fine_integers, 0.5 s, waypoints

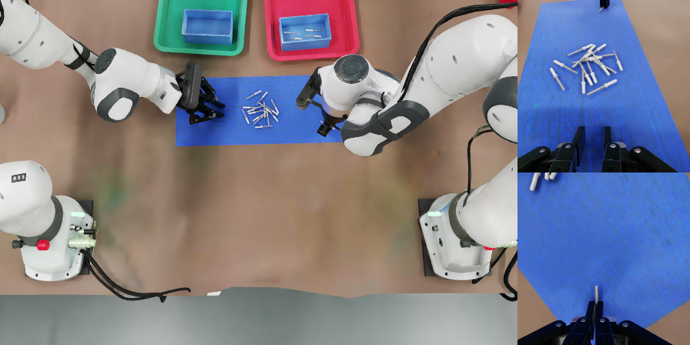R 270 -205 16, 0 -1 -100, 85 -52 0, 5. L 313 104 17, -7 -69 -72, -99 11 0, 24. Camera -158 -23 1257, 23 1 -97, 0 -100 -1
26983,-20477,1625,27348,15340,-29,473,31305,10441,1721,16640,-18487,6724,2403

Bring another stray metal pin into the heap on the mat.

27909,-18398,2890,28507,13129,-14,0,31440,10418,1522,16679,-18452,6686,2432
